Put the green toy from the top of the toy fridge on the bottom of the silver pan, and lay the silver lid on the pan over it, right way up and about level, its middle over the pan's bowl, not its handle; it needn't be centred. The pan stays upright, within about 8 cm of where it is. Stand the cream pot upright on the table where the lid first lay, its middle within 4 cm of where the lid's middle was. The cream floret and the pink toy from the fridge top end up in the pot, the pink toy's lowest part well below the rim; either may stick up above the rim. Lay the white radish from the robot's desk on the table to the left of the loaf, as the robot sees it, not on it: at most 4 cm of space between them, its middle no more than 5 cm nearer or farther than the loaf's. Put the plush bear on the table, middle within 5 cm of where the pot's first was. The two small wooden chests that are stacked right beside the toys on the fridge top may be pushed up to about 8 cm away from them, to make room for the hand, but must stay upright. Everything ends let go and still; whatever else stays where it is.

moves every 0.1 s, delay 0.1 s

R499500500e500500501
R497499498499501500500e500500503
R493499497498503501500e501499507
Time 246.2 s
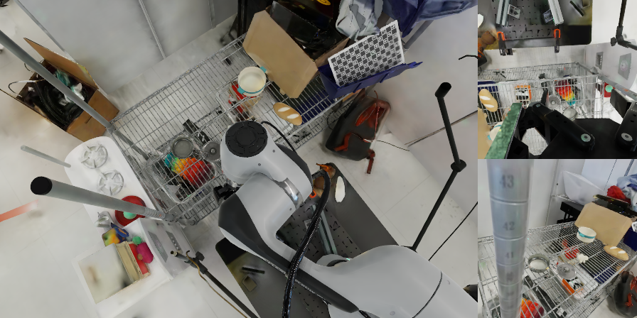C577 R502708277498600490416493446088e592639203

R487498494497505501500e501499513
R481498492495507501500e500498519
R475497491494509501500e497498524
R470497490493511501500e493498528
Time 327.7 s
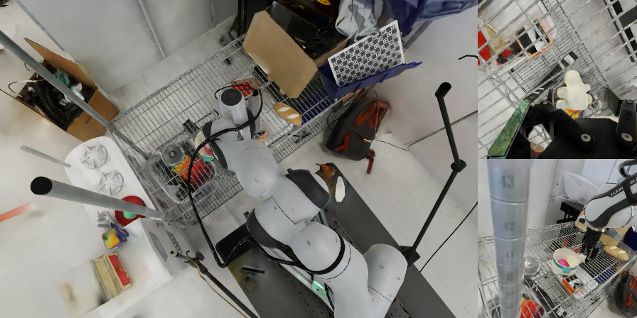C577 R499823355503600499504499400075e531692263

R492513505501500504500
R492513504501500504500
R492513504501500504500
R493511504501500503500
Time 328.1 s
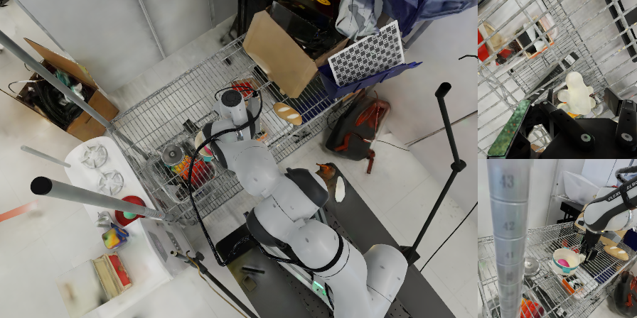C577 R499826355503600499504499400075e531694264

R492508504501500503500
R492506504501500503500
R492504504501500503500
R493504503501500503460
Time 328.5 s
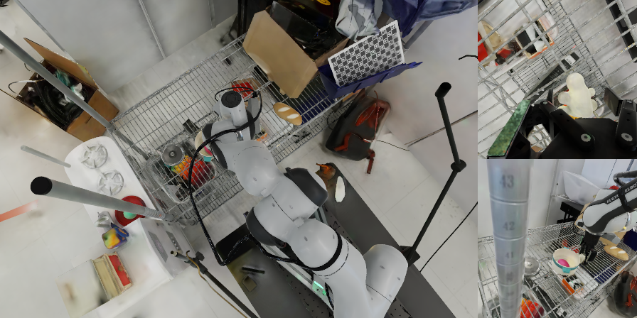C577 R499828356503600499504499400075e530695264

R493504503501500503460
R494504502501500503460
R496503502501500502460
R498502501500499502460
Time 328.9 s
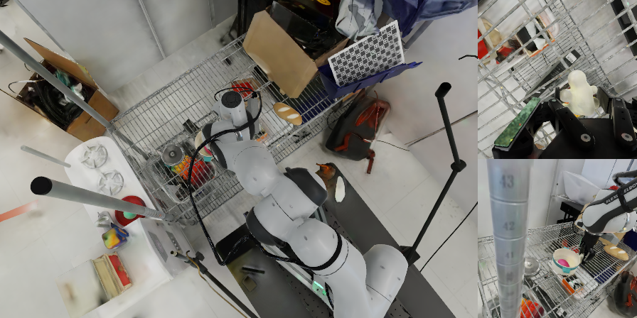C577 R497828356502600500503500400057e530696265

R498502501500499501460
R498502501500499501460
R498502501
R498502500
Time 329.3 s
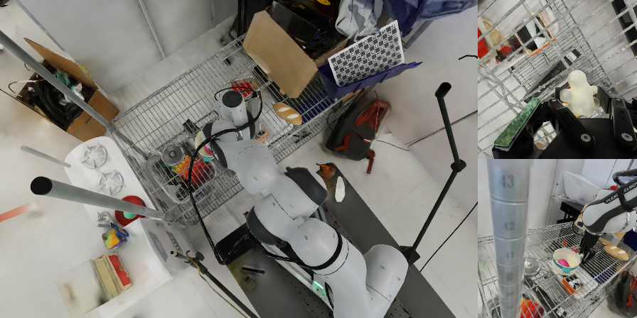C577 R497828356501600500504500400057e531696265

R499502500
R499502500
R499502500
R499502500
R499502500
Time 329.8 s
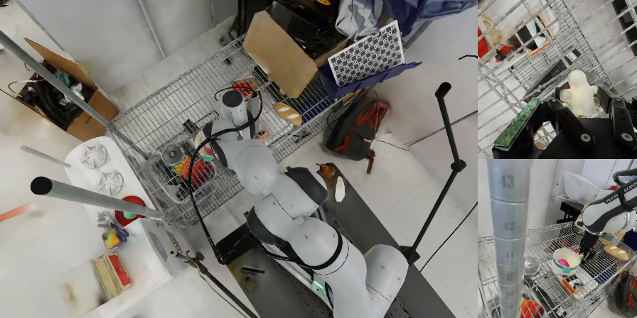C577 R497828356500600500504500400057e531695265

R499502500
R499502500
R499502500
R499502500
R499502500
R499502500
R499502500
R499502500
R499502500
R499502500
R499481500
R499461500
R500439499
R503421496
R494422482
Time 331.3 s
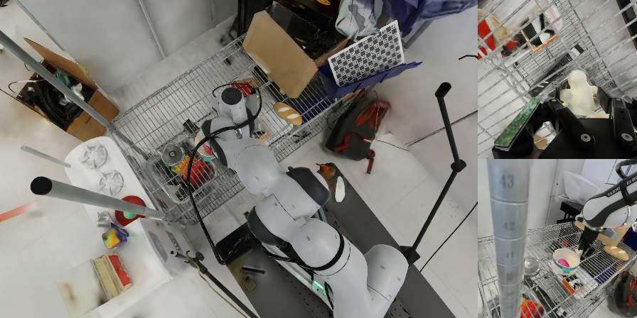C577 R494821359498600502505502400057e531693264

R484431468497501497490
R477455458497502496490
R474475455498502495490
R476488457498502494490
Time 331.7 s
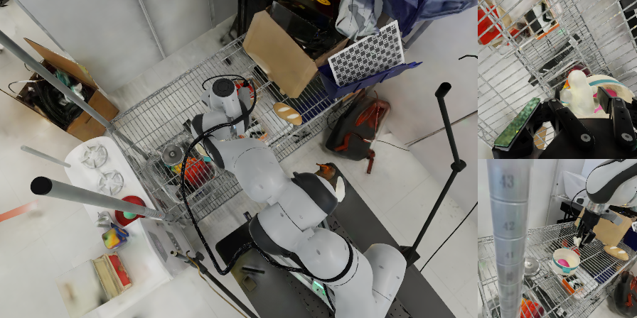C577 R484804356495600502506502400057e532684259

R490493469498502494490
R491496473498503494490
R489499475498503495490
R484502474498503495490
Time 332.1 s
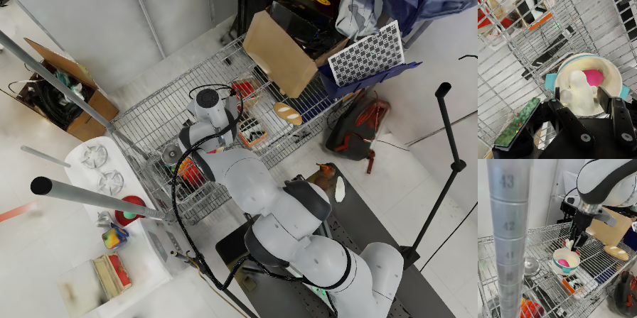C577 R474804347496600501507502400057e528683254

R488513478499503495490
R495520485499503495490
R502523493500503495490
R506522499500503496490
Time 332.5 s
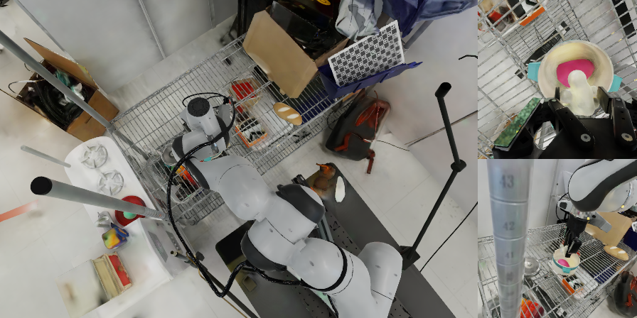C577 R469808341497600500506500400057e526685252

R505517501501502497490
R503512501500502498490
R502506501500503498490
R502503501500503499490
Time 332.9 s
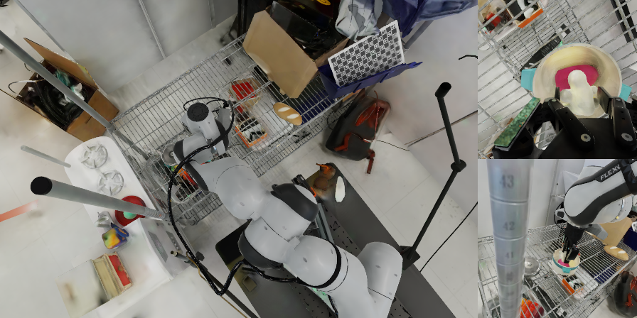C577 R469816340499600500507500400057e524690253

R502503501500503499490
R503503500500503499490
R503504500500503499490
R503504500500503499490
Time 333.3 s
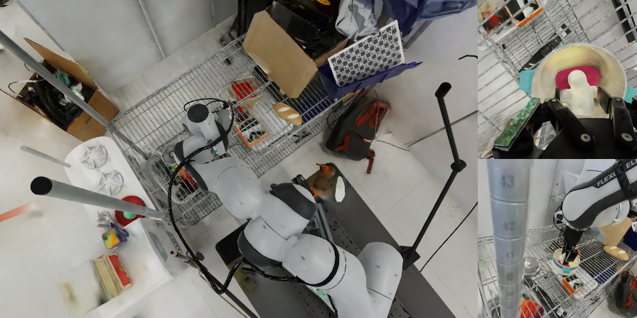C577 R469818341499600500506500400057e524691254

R503502500
R502499500
R502496500499502499514
R502495500499502499511
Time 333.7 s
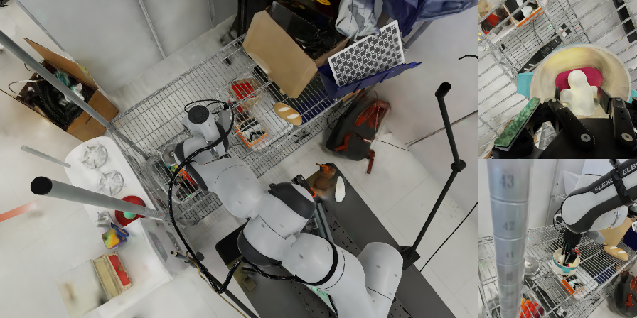C577 R469820341499600501506501400057e523693254

R503494500499503499511
R504494499499503499505
R504495498
R504495498
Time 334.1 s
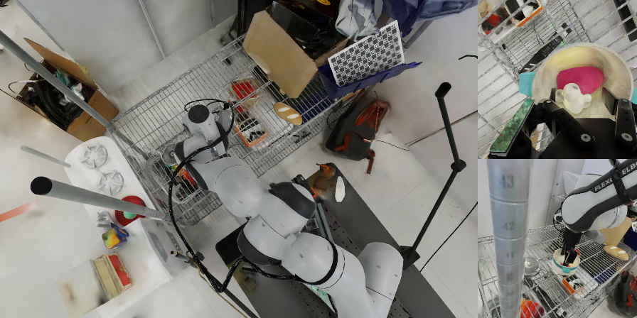C577 R469820341499600501505501400068e524693254

R503495497
R503495498
R503495498
R503496499
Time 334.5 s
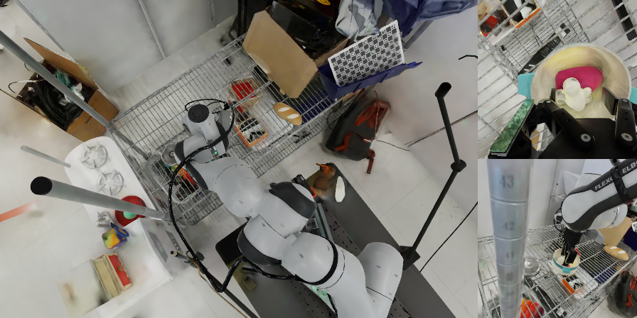C577 R469820341499600500503500400068e524693254

R503498499
R502499499
R502500499
R502501499
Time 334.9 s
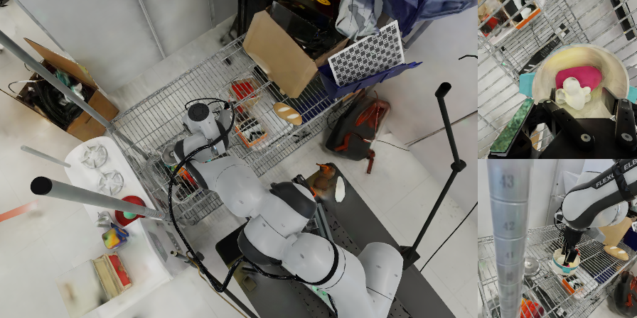C577 R469819341499600499503499400068e524692254

R502501499
R502501499
hold
hold
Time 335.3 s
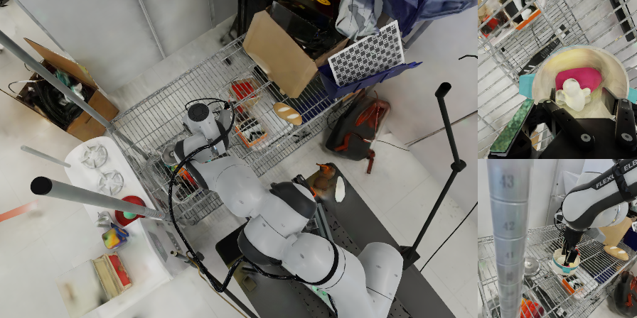C577 R470819341500600499504499400068e524692254

hold
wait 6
R499488500
R499476500
R500454499
